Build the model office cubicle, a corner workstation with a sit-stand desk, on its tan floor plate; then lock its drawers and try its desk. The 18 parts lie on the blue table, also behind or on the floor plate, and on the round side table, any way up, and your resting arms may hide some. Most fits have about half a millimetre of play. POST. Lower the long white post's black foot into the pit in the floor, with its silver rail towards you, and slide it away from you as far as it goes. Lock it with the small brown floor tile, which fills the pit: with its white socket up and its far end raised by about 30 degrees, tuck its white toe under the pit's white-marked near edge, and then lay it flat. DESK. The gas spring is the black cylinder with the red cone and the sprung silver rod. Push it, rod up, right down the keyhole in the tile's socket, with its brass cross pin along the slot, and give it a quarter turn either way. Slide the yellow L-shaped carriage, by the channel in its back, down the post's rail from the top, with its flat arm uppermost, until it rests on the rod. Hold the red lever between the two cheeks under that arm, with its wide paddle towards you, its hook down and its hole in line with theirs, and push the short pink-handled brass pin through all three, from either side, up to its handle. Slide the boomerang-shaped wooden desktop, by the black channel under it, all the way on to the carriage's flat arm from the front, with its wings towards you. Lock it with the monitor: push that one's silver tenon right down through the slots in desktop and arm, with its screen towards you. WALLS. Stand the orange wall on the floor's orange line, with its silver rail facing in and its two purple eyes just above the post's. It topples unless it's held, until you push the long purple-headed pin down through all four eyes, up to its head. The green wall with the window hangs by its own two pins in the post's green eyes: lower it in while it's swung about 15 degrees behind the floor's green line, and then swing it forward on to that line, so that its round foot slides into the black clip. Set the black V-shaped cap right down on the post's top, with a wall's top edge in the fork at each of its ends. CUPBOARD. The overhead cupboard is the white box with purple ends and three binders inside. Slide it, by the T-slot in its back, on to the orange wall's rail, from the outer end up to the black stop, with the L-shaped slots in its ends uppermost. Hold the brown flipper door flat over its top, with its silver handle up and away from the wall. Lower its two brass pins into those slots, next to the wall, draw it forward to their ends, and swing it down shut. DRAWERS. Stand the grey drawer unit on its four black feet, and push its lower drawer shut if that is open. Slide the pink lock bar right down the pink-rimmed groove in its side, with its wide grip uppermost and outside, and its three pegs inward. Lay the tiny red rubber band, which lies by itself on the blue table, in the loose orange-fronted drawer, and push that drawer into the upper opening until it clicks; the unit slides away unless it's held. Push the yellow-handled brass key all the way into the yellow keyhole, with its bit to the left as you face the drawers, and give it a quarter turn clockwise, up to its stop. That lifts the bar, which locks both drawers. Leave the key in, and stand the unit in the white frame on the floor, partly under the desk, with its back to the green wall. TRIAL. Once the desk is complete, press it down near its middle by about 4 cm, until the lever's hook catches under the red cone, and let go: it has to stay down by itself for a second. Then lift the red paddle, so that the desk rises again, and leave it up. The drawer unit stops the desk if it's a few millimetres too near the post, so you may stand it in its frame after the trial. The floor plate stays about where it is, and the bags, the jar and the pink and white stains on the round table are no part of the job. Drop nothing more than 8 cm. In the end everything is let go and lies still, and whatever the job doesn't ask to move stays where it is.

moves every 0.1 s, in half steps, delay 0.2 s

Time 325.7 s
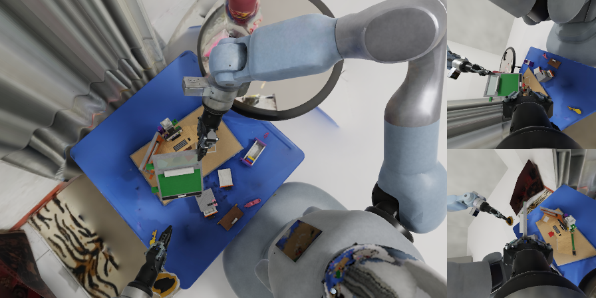C581 R485741281473575439480557580010e576629319 L464760235530556577499581442016e473674105

R542408544
R539410552
R535410561
R521434570e516474473
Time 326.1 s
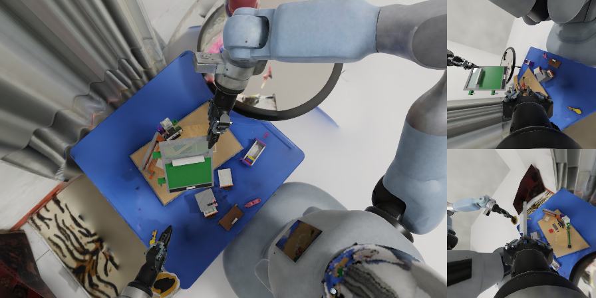C581 R493721287474575439480557579010e587619312 L464760235530556577499581442016e473674105

R508456571e488478475
R509470573
R497488576505502502491
R485508577507500501491e454506501
